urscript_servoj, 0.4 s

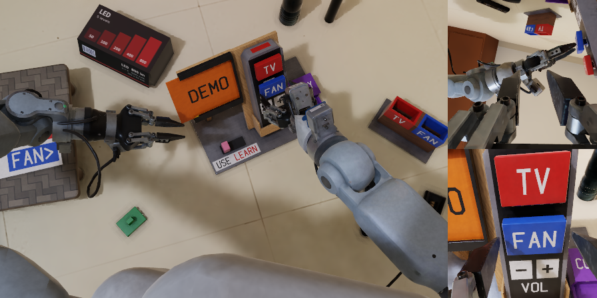R joints -44 58 -28 91 40 -20 11, 511 6 179, 65 49 -59, 60 -80 1, 72. L joints 5 -23 87 -80 106 37 -46, 355 187 248, 21 -93 -30, 93 29 -23, 26. Camera 101 41 1190, 24 5 -97, 20 -98 0
servoj([-0.7598, 1.0044, -0.4913, 1.5932, 0.6931, -0.3570, 0.1979]) # right
rq_move(73) # right
servoj([0.0865, -0.3979, 1.5253, -1.4038, 1.8509, 0.6429, -0.8087]) # left
rq_move(189) # left

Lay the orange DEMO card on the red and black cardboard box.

servoj([-0.8019, 0.9386, -0.4753, 1.6896, 0.7084, -0.3711, 0.2200]) # right
rq_move(74) # right
servoj([0.2828, -0.4734, 1.3841, -1.0903, 1.3882, 0.5341, -1.0774]) # left
